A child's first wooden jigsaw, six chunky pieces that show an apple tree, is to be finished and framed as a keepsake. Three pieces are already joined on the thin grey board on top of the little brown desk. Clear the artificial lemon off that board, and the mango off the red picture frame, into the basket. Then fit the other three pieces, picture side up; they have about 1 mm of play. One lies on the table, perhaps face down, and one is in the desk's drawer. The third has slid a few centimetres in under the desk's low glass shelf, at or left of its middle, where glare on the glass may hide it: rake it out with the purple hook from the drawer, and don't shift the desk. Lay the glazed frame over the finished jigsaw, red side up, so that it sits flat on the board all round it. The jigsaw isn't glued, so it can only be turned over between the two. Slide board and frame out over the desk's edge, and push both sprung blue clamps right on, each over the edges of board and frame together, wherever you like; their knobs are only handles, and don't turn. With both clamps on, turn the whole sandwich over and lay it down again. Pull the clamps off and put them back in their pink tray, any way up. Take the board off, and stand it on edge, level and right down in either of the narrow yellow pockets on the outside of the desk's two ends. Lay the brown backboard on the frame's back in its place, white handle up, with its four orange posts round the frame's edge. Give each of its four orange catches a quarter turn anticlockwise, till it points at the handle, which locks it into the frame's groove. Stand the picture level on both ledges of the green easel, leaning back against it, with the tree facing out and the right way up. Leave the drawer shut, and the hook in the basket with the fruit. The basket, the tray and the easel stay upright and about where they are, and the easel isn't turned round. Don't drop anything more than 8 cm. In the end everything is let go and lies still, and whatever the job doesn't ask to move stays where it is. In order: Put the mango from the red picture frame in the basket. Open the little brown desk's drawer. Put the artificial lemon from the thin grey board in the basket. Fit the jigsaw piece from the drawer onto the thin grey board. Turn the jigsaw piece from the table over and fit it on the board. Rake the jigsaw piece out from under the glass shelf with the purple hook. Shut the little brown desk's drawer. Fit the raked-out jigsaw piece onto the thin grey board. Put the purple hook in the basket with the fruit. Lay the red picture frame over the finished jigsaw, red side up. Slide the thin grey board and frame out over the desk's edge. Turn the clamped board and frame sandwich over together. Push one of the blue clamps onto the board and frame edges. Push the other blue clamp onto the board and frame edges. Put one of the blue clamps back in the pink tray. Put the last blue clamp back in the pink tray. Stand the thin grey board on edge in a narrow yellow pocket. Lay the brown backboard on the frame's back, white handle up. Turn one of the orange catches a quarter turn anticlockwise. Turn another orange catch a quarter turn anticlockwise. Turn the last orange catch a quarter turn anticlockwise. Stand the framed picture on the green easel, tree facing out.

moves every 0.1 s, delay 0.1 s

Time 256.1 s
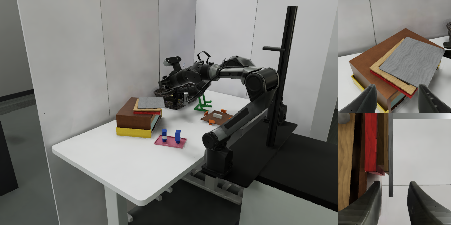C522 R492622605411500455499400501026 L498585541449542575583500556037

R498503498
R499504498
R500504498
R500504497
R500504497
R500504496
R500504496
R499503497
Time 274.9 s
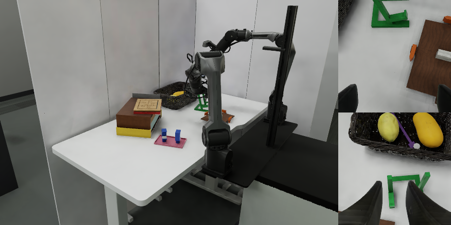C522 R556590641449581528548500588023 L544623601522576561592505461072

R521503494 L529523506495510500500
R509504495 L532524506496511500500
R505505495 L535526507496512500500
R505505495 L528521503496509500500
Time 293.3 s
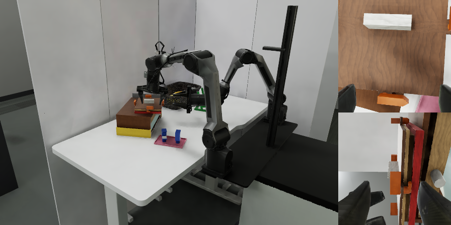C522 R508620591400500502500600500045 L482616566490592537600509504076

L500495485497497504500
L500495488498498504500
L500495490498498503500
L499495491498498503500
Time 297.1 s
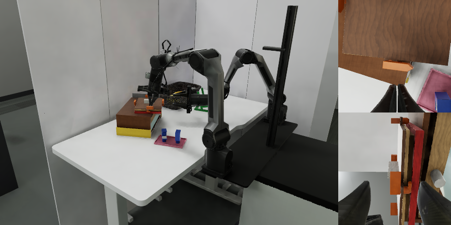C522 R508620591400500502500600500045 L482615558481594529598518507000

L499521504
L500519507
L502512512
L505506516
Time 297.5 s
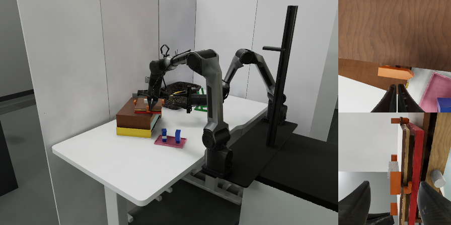C522 R508620591400500502500600500045 L481621559481594529598517507000

L502502519
L497499521
L491498519
L489499515
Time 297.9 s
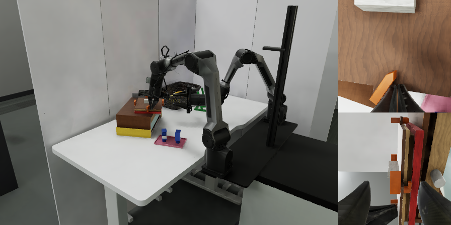C522 R508620591400500502500600500045 L481622565481594530598517507000

L486499509
L485499504
L489500500
L493500498
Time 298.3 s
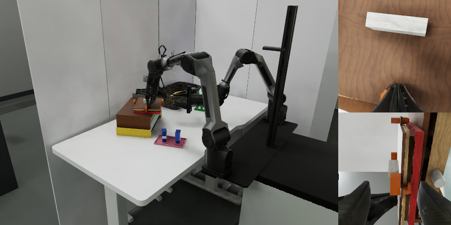C522 R508620591400500502500600500045 L478622569481594530598518507000

L497500498
L498500498
L498488498
L498477497499499500500
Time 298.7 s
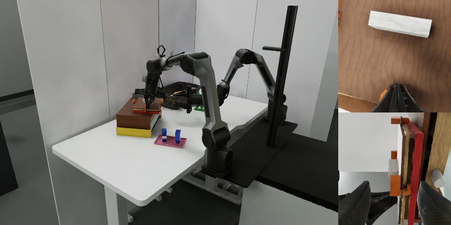C522 R508620591400500502500600500045 L477622569481594530598518507000

L486477505501499501500
L474482512503499502500
L476490511502500502500
L475499513502500501500
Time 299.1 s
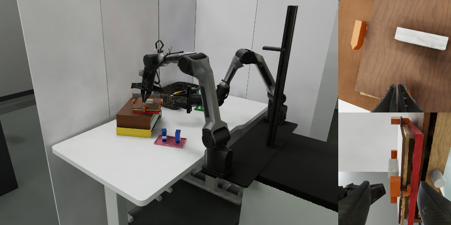C522 R508620591400500502500600500045 L471615571479592531598520508000

L472502516503500501500
L471501517503500501500
L468503518504500501500
L467505520504500502500
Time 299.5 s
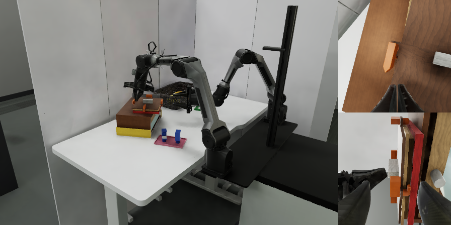C522 R508620591400500502500600500045 L462616577476591535597522509000

L477505514503500501500
L491511508
L502515504
L509511500
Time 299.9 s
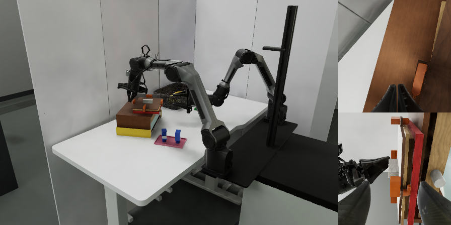C522 R508620591400500502500600500045 L455619581475590536597523510000

L514507497
L518501497
L521495499
L521494505
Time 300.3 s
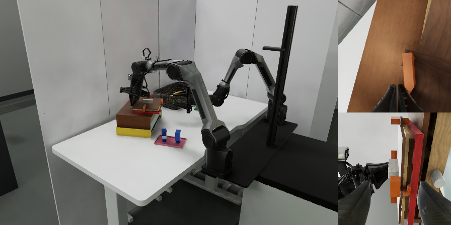C522 R508620591400500502500600500045 L458623579476590536597522509000

L520495509
L517498514
L512498517
L506498512
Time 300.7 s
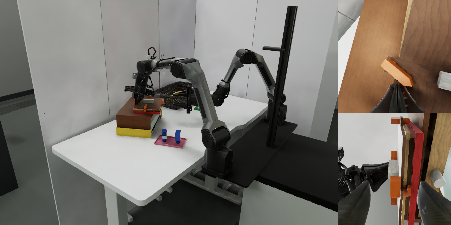C522 R508620591400500502500600500045 L463622581476590537597522509000

L503498507
L502499503
L502499503
L502488502
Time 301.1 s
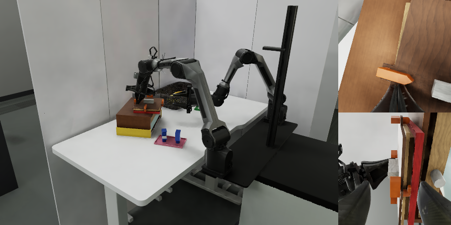C522 R508620591400500502500600500045 L464622583475589537597523510000

L503476502
L507476516501500500500
L511481530502500501500
L511491529
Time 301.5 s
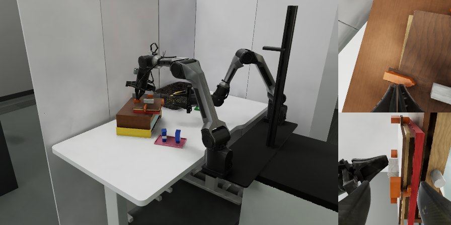C522 R508620591400500502500600500045 L464617584475589538597523510000

L512500531502500501500
L511503532
L511502535503499502500
L509501525
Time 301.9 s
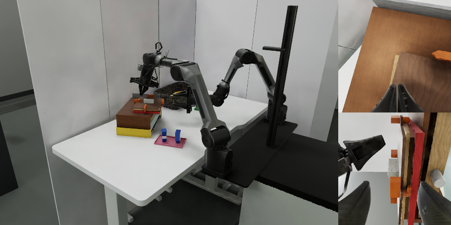C522 R508620591400500502500600500045 L468615597474587541596524510000

L508500521
L505499519501500501500
L505499517501500501500
L506500515
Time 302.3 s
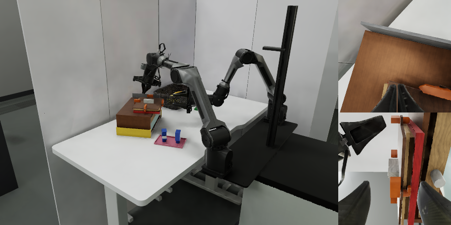C522 R508620591400500502500600500045 L470615605472586543596526511000

L505500512501499501500
L504499509
L503499508
L503499508
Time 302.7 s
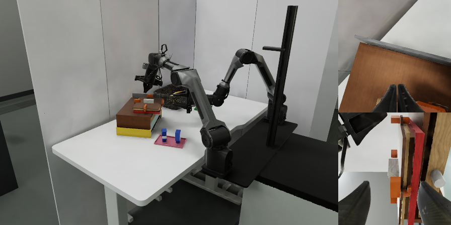C522 R508620591400500502500600500045 L471616610471585544596527511000

L504499508500500500500
L504500507
L503500504
hold
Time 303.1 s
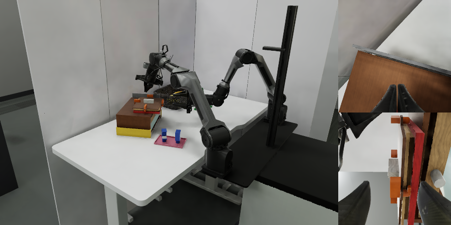C522 R508620591400500502500600500045 L472616613471585545596527511000

hold
hold
hold
hold
hold
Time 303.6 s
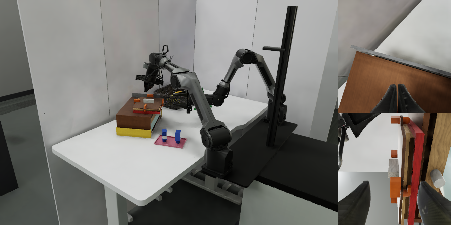C522 R508620591400500502500600500045 L472616613471585545596527511000

hold
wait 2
L502500501504495494500
L505500502507491488500
L508499503509488483500
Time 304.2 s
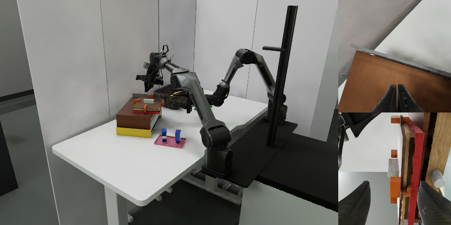C522 R508620591400500502500600500045 L473616613472585545596525514000

L510499504511487480500
L507506502509489483500
L505513502507492487500
L500513498505496494500
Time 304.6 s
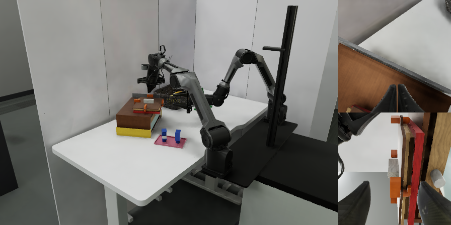C522 R508620591400500502500600500045 L477618614482586548596505527000

L496509494504498497500
L493502488504499499500
L490497484504499500500
L494497481
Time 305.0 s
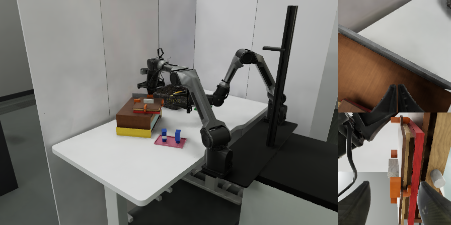C522 R508620591400500502500600500045 L477622611484585550595500530000

L498498480
L506500483
L512502486
L510504491
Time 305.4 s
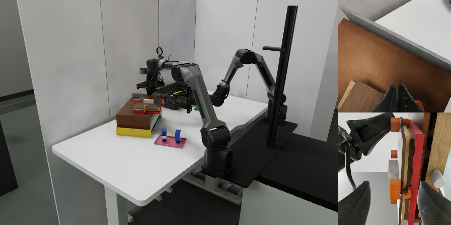C522 R508620591400500502500600500045 L477620606482584552595501531000

L506505494
L504506497
L504506498
L504496497498501499500
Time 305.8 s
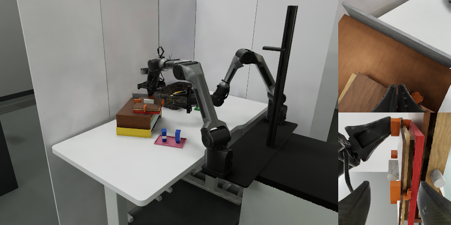C522 R508620591400500502500600500045 L477619604482583552595501531000

L505485496
L516485487495501498500
L526485480493501497500
L522490483495501498500
L524497480494500498500
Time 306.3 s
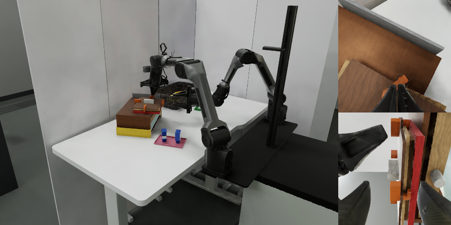C522 R508620591400500502500600500045 L483616601485586548595500530000

L526501478493500498500
L528503476492499498500
L520501482494500499500
L516500485496499499500
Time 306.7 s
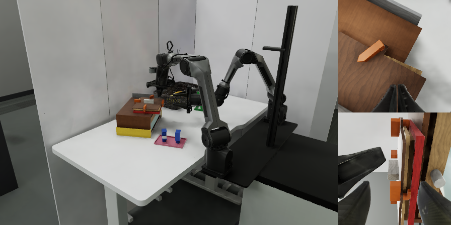C522 R508620591400500502500600500045 L491616594487590541596500530000

L514500486496499499500
L514500487496500499500
L513499488497500499500
L510499490497500499500
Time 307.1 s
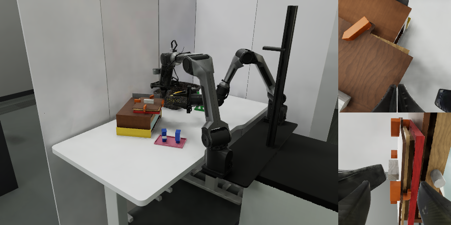C522 R508620591400500502500600500045 L496617591488592537595500530000

L508499491
L507499492
L507499492498500500500
L507499493
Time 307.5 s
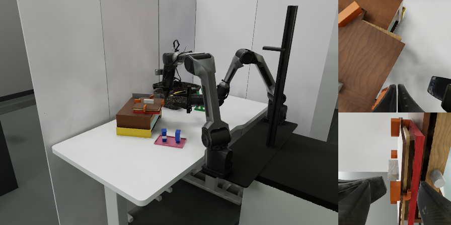C522 R508620591400500502500600500045 L499617588490593534595500530000

L506499494498500500500
L504499495
L501498497
L500498498
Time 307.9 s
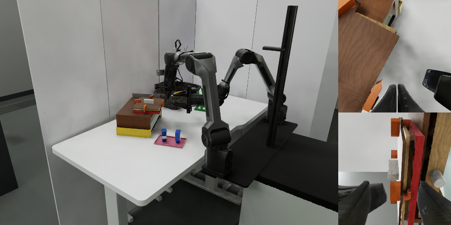C522 R508620591400500502500600500045 L501617586490594533596500530000

L500498498
L500498498
L500498498
hold
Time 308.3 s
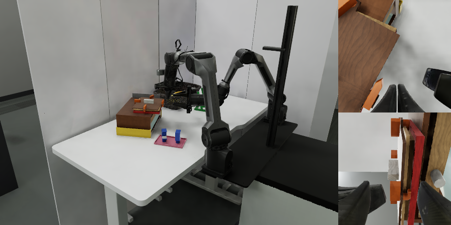C522 R508620591400500502500600500045 L501617586490594533596500530000

hold
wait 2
L498508497501501500500
L496515494501503500500
L490516498501503501500
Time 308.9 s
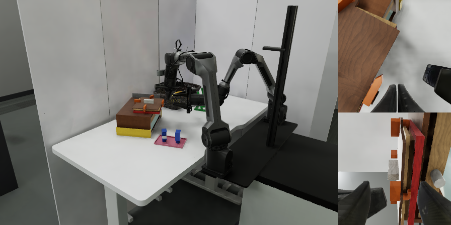C522 R508620591400500502500600500045 L501618585490594532596500529000

L485511505502502501500
L483505511
L482504514
L486502512
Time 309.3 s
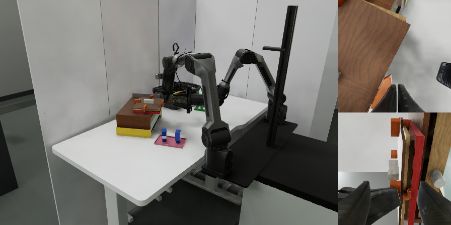C522 R508620591400500502500600500045 L499621584490594531596501527000

L486501509
L486501506
L485501505
L486502503
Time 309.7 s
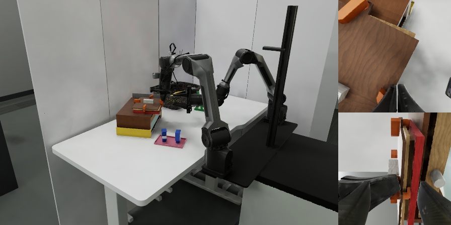C522 R508620591400500502500600500045 L495621587490594533596501527000

L489502500
L491503497
L491503495
L490503494
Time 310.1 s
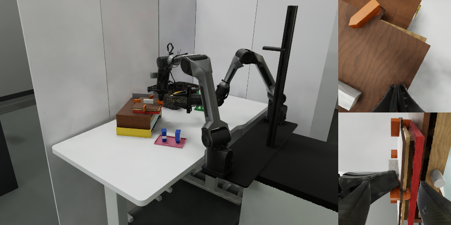C522 R508620591400500502500600500045 L492621587490594533596501527000

L492503495
L496502497
L498502498
L498503498
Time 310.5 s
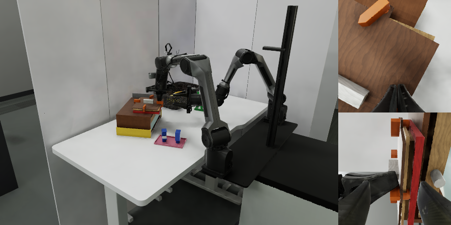C522 R508620591400500502500600500045 L490621586490594533596501527000

L498503498
L498502498
L498502499
L498502499
L498502499
L498502499
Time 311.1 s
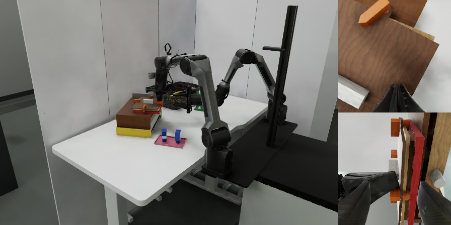C522 R508620591400500502500600500045 L490621586490594534596500527000

L498502499
L499502499
L499502500
hold
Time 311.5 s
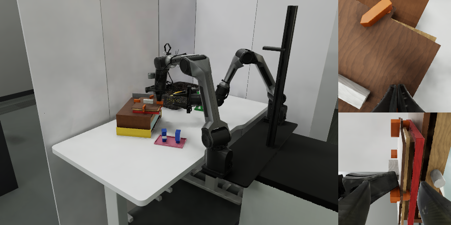C522 R508620591400500502500600500045 L490621586490594534596500527000

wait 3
L500494498
L500486497
L492482508502501501500
L485478520506501502500
L479481533510502503500
L477486539512502504500
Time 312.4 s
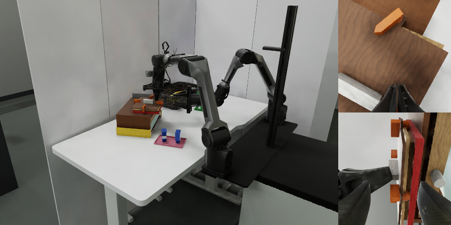C522 R508620591400500502500600500045 L487619586490594534596500527000

L478489541513502503500
L477492542514502504500
L477492542514502504500
L480491538513501504500
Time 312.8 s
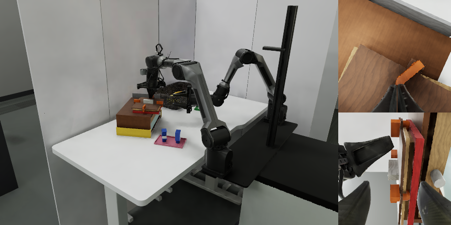C522 R508620591400500502500600500045 L478619598488589544597501526000

L491500527509501502500
L499507516506501501500
L503503511505501501500
L507497505505501501500
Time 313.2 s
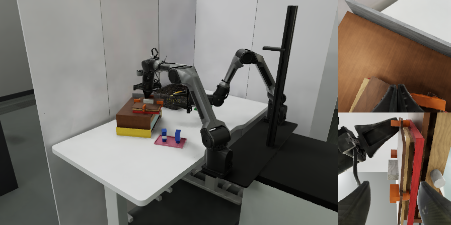C522 R508620591400500502500600500045 L473622604486586549597501526000

L511497501504501500500
L514497498
L514498498
L515497498
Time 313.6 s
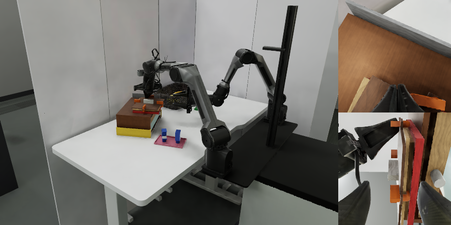C522 R508620591400500502500600500045 L474622604485584552597501526000

L516498499
L518498500
L518498501
L517498503
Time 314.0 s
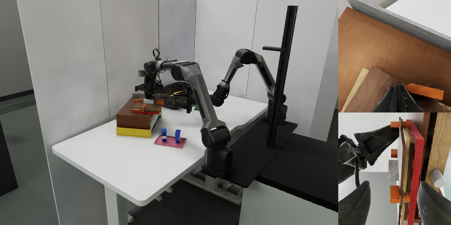C522 R508620591400500502500600500045 L475622602485584552596501527000

L515498504
L513498505
L513498505
L513497505
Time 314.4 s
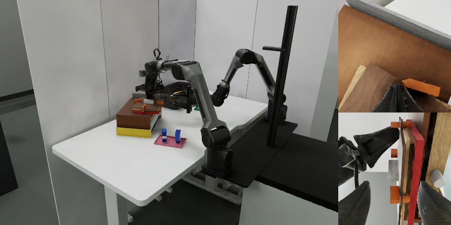C522 R508620591400500502500600500045 L476622601485584552596501526000

L512497505
L511498505
L507498503
L504498502
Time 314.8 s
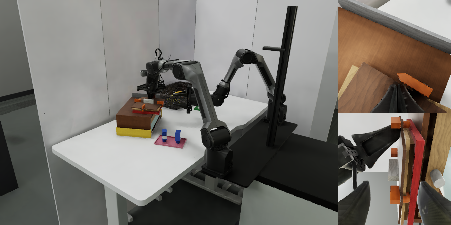C522 R508620591400500502500600500045 L478622602486584552597501525000

L502498501
L501498501
L500498501
L500498501
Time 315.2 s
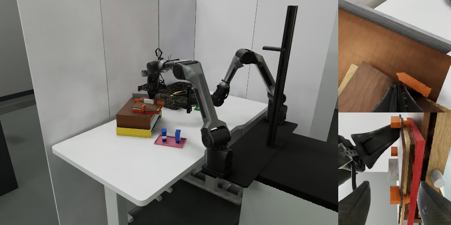C522 R508620591400500502500600500045 L479622602486584552597500525000

L500498501
hold
L499498500
L499498500
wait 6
L499491500
L500484499499500500500
L500477498
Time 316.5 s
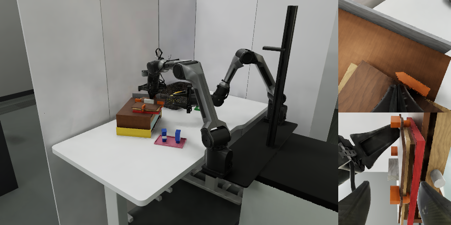C522 R508620591400500502500600500045 L480621602487585552597500524000

L498474498
L497481498
L495490498
L505496502500502502500
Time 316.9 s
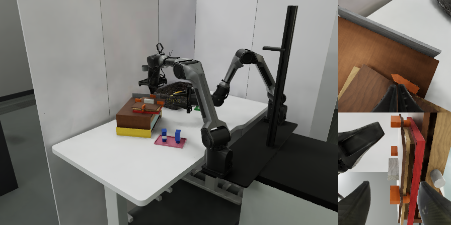C522 R508620591400500502500600500045 L481615602489585552597498524000

L515498506500504503500
L523498509500507503500
L525498510500507503500
L514499507500505503500
